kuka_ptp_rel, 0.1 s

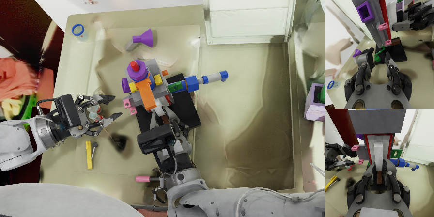R joints -46 -59 -21 -97 -8 54 -61, 345 -2 124, 91 41 2, 41 -91 -3, 17. L joints 15 -40 44 -93 43 19 45, 355 113 112, 47 -86 -20, -85 -39 -35, 29. Camera 105 -205 847, 31 25 -92, 11 -97 -23

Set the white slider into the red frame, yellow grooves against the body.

R: PTP_REL {A1 0.22, A2 -0.22, A3 0.06, A4 0.28, A5 0.08, A6 -0.18, A7 0.24}
R: GRIP(0.0)
L: GRIP(29.4)
